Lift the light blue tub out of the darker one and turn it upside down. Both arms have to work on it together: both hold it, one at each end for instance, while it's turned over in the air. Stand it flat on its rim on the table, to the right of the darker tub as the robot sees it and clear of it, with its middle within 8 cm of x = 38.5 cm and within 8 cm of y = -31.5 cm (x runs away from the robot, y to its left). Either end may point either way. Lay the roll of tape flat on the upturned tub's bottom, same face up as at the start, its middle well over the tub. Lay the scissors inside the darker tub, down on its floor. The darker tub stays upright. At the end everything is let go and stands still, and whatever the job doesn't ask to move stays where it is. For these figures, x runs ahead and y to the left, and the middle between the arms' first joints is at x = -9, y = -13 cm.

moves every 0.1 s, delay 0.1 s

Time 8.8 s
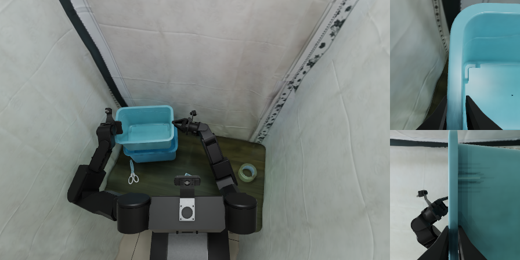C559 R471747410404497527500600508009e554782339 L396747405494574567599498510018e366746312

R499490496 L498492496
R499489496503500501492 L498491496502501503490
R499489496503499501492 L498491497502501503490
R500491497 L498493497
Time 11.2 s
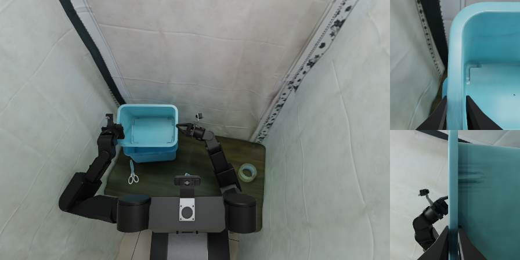C559 R479736397406486531499592538009e560787330 L404736399500550587600500500018e363743302

R512506479516504499492 L516504492516505499490
R512508481516504499492 L515504493516504498490
R510509482516504498492 L514506494515504497490
R509508483516505498492 L513505495515504496490
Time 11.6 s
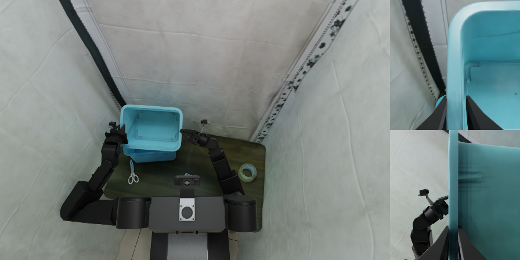C559 R484734389408477532502579562009e566790322 L410733397506524597600503493018e364749294

R509507484515505498492 L512505496515504496490
R510507484515505498492 L512505497515504496490
R510507485515505497492 L513505498515504495490e519532488
R510508487514505497492 L513506499515505495490e521532490
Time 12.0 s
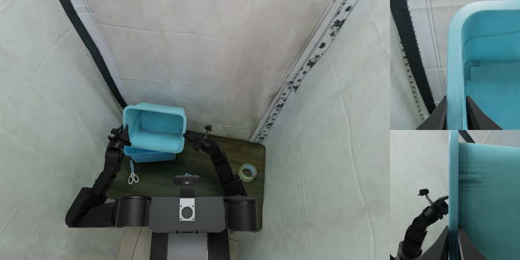C559 R489733383410470532509559580009e571791317 L415730395514498599599505486018e368757288

R509507487514505497492 L513507499515505494490
R509507487514505497492 L512506500514504494490
R509506487514506496492 L512505501514504494490
R509506488514506496492 L513506502514505494490
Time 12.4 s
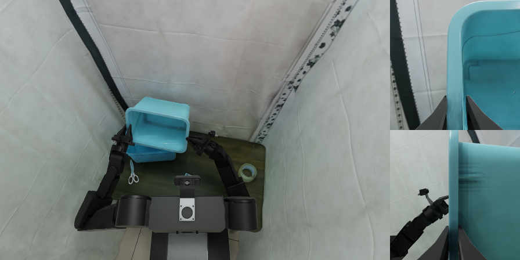C559 R493731377411465530518535592009e575792313 L420727394521472594598505479018e373765286

R509506489514505496492 L514507503514505494490
R510505490513505495492 L514506504514505493490
R509503490513506495492 L514504504514505493490
R509501490515506495492e504501490 L514500504515505493490
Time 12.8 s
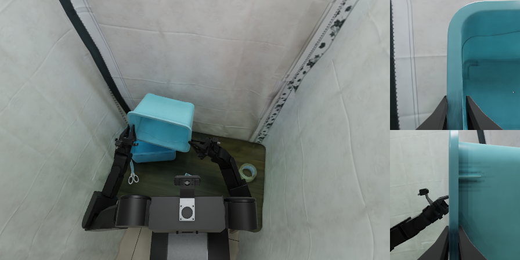C559 R496730372411464528526511596009e577791310 L424725393526449582596505473018e379771288

R509501492515505495492 L513499505515504493490
R508501494514505495492 L512500506515504492490
R507500494514505495492 L512499506515504491490
R507498494514504494492 L512499506515504491490
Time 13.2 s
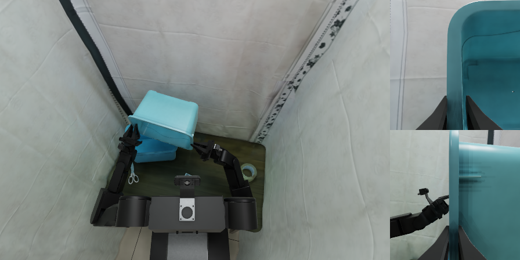C559 R499728367410463525532484593009e579791308 L428723393527429565594505467018e384777293

R508496495515504494492 L512497505516504491490
R507496495515504494492 L511495505516504491490
R507495495515504494492 L511495506515503491490
R507495495515504493492 L511494505515503490490
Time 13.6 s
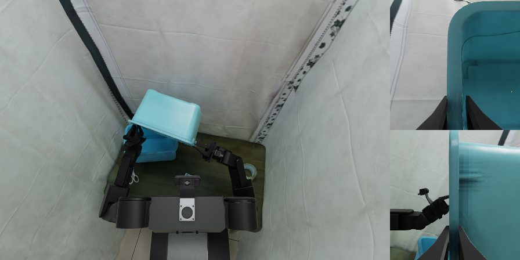C559 R501725364408466521535459584009e581790310 L431720392523413543592505462018e391781301

R507494495515504493492 L511494506516504490490
R507494496515504493492 L511493506516504490490
R507494497515504493492 L511493507515503490490e531508531
R506494496515504493492 L510492506515503490490e532507531
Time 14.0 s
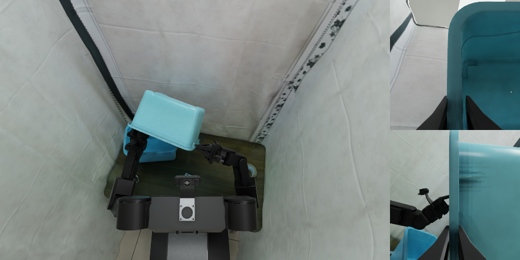C559 R502722361406471518533436569009e583788313 L434717391515403519591505458018e399783311

R506494497515504493492 L510492506515503489490
R505493497515503493492 L509491505516503489490
R506491498515503492492 L509490505516503489490
R506492498515503492492 L510489506515503489490
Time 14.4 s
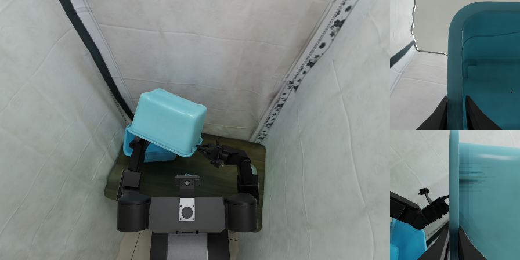C559 R504718358404478516527418550009e584785318 L436713390503400495589505455018e407784321

R505492499515503492492 L509489506515502489490
R505492499514503493492 L508489507515502489490
R504496501507502496492 L507493507508501493490e528498521
R503500503 L506496508501501496490e521502510
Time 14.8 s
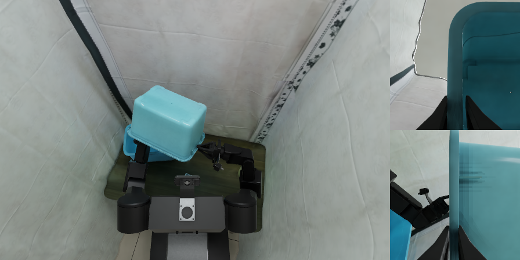C559 R505715356402485515519406529009e587781324 L438710390492404473588506453018e414781331

R502504504 L503501505499500497490
R501504504 L503502504499500497490
R501504504 L503502505499500497490
R502504504 L503502505499500497490
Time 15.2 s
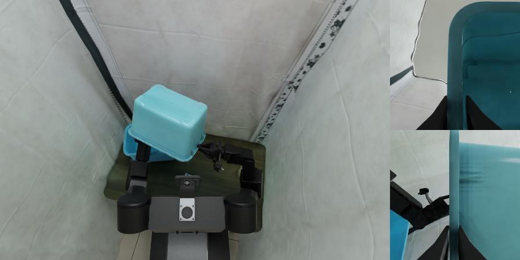C559 R505714356402486516518406527009e587780325 L438709390491404472588506452018e417781333

R501503504 L503501503
R500503503 L501499502
R500502502
hold
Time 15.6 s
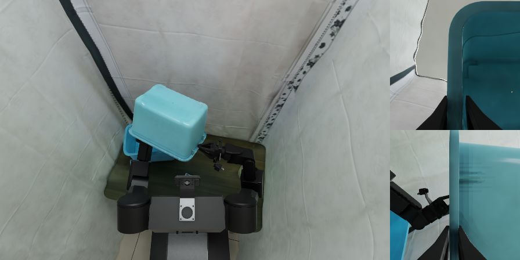C559 R506714357402486517518406527009e588780325 L439710391489404473588504452018e418782333

hold
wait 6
L500501499498500501529
L500502499497499502529
R500498500 L497517493492500504525
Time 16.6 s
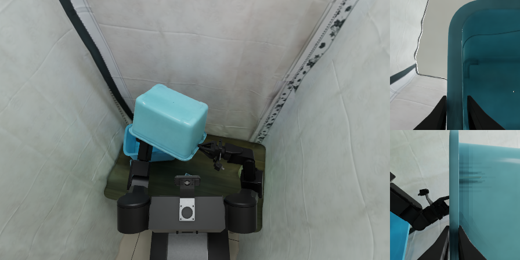C559 R505715357402486516518406529009e588780324 L439709392490404474588503453030e419782332

R502491501 L495533488487501507506e492521460
R502491501 L494538485488501507500e492522456
R502491502 L491539486487499508500
R502491502 L495534485486500511500
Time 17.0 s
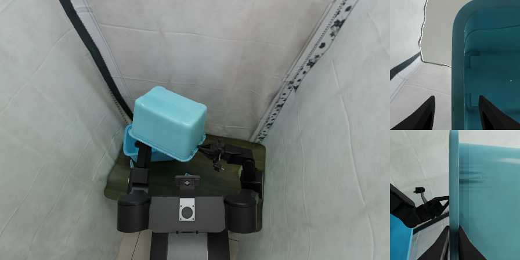C559 R505715356402487516518407531009e588780324 L438719391494401489588500453045e418788323

R501492501 L494527484490500509500
R507502506508503501492 L497519489488499507500
R512512510514506501492 L501507493485498508500
R517515511513510503492 L499505489485497508500
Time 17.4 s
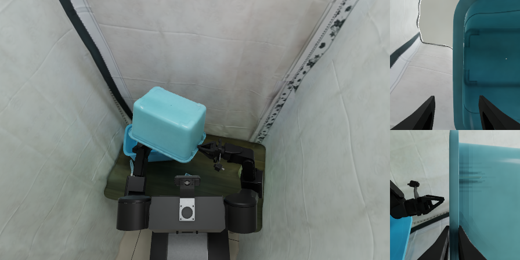C559 R506718359402487516516404524009e588781322 L437726390504400508589500455045e414790312

R516514501513509503492 L498510488484497508500e490506462
R517515498514510500492 L499511489484498507500e492505464
R518519499512511498492 L499509488485498506500
R520523497508512496492 L501511488485498507500
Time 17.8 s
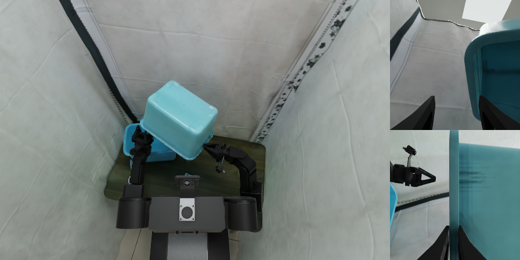C559 R514725363406480528522402504009e587788306 L436729391511406531592498461045e412793302

R521523494506513496492 L499512487485498507500
R523523491505513496492 L499512487485498507500
R526521492504514497492e511495445 L500512487486498507500
R520514493503510497492e509494460 L501508488490499505500
